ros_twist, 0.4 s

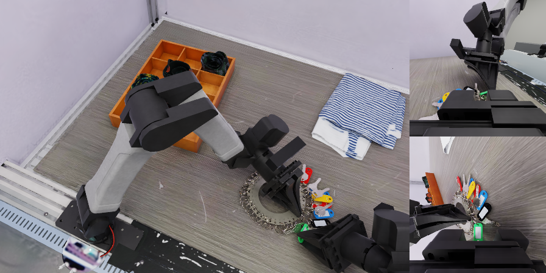R 157 -127 28, 42 59 -69, -35 -59 -73, 18. L 216 -99 20, -44 -88 -18, -90 44 5, 2. Camera -126 -3 719, 53 22 -82, 40 -92 1

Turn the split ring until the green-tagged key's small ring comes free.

right_twist: {linear: {x: 0.001, y: 0.002, z: 0.001}, angular: {x: 0.00, y: 0.00, z: 0.00}}
right_gripper: {position: 0.000}
left_twist: {linear: {x: 0.000, y: -0.001, z: 0.000}, angular: {x: 0.00, y: 0.00, z: 0.00}}
left_gripper: {position: 0.000}
